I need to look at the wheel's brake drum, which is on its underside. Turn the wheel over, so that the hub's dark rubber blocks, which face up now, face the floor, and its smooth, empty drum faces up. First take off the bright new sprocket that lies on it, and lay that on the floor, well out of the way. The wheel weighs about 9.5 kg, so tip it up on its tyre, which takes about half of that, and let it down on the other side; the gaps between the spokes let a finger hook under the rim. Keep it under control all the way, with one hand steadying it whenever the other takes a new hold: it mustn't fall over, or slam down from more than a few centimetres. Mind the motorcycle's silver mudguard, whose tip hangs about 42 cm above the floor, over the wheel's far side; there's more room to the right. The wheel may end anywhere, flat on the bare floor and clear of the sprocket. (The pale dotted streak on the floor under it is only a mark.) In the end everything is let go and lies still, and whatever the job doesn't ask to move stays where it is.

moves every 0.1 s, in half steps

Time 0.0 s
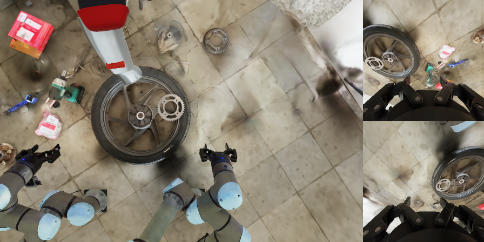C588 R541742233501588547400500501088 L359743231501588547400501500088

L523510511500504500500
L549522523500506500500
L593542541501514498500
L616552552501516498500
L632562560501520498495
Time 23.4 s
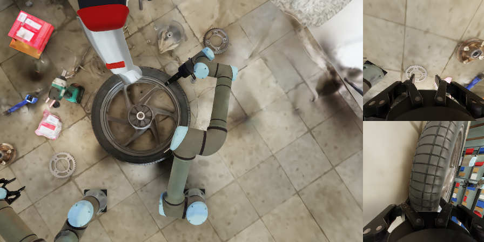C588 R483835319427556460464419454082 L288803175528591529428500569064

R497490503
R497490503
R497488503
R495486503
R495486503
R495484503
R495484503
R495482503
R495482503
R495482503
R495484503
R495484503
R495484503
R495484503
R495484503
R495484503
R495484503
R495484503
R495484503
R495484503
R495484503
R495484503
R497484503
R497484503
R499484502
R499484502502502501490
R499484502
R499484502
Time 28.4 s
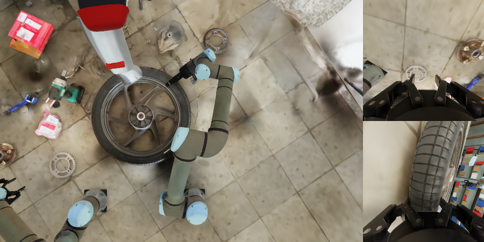C588 R484834318426556461463419454082 L288803175528591529428500569064

R504486499
R505486497500504500490
R505486497
R504486499
R500486500
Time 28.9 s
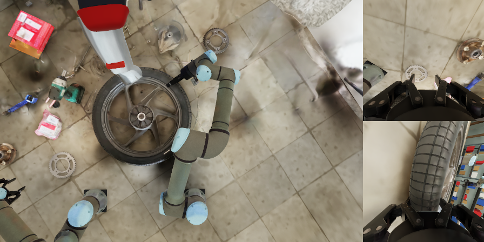C588 R486834316426556462462419455082 L288803175528591529428500569064

R502486500
R502486500502504501490
R502486500
R500486502
R499486502
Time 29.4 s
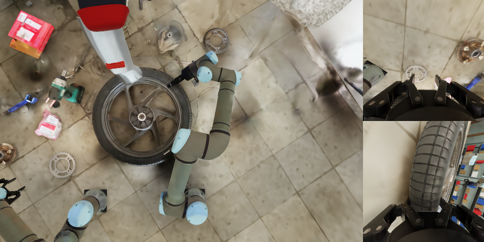C588 R487834316425556463462419455082 L288803175528591529428500569064

R500486502
R502486500
R500486500
R500486500
R500486500500502500490
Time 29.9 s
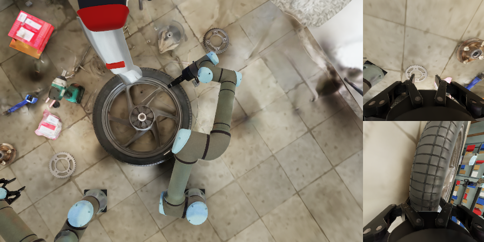C588 R487834315425556464462419455082 L288803175528591529428500569064

R502486500
R500486500
R500486500
R500486500502504501490
R500488500
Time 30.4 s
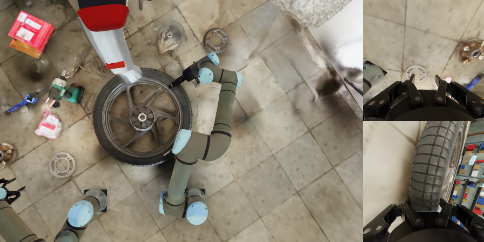C588 R488834314425556464461419455082 L288803175528591529428500569064

R499488502
R497486503
R497486503
R497486503
R497488505
R497488505
R497486505
R497488505
R497488505
R497488505
R497488505
R497488505
R497488505
R497488505
R497488503
R498488500
R502488500
R503488497500502500490
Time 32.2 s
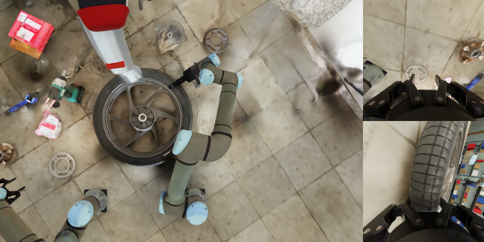C588 R489834314425556465461419456082 L288803175528591529428500569064

R507486494500504500490
R508486492
R508486492500506502490
R507488494
R509488494502506501490
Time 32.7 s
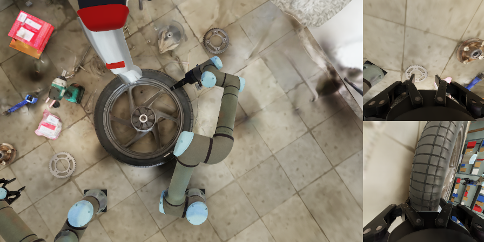C588 R492834311424555467460419457082 L288803175528591529428500569064

R507486494
R508486492502506500490
R507488494
R508488492
R507488494500504502490
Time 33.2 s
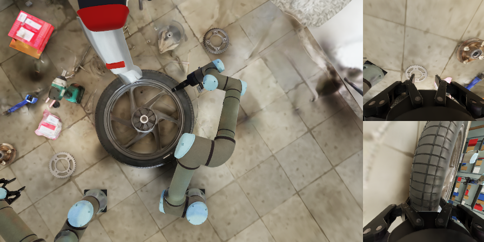C588 R494834309423556469459419458082 L288803175528591529428500569064

R508488492
R508488492500506502490
R506486492
R506486492502506500490
R507488494
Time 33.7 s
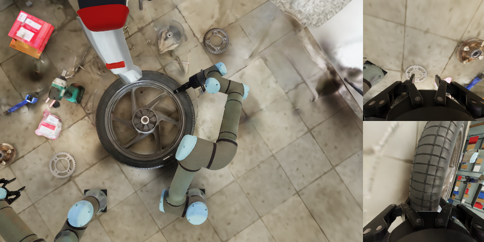C588 R497834307422556471457419459082 L288803175528591529428500569064

R508488492500506500490
R508490492
R508488492500506502490
R503488497
R501488498
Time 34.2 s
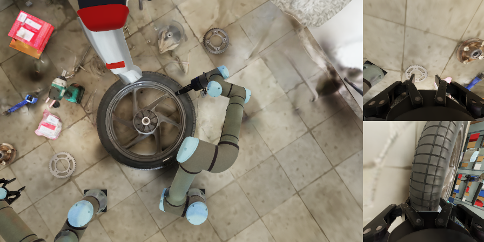C588 R499834304421556473456419460082 L288803175528591529428500569064

R502488500
R503488497502504501490
R503488497
R501488498
R500488498
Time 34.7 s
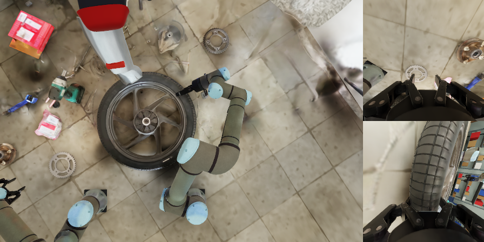C588 R500834303421556475456419461082 L288803175528591529428500569064

R501488498500502500490
R500488500
R500490500
R500490500
R501490498500504502490
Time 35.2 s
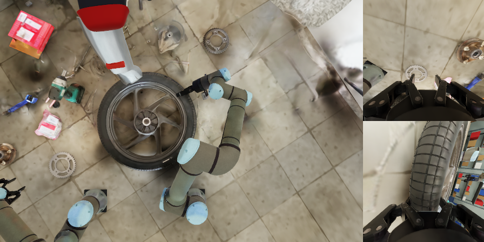C588 R501834302421556475456419461082 L288803175528591529428500569064

R501490498
R500490500
R499488502
R498488500
R500488500
R500488498502504500490
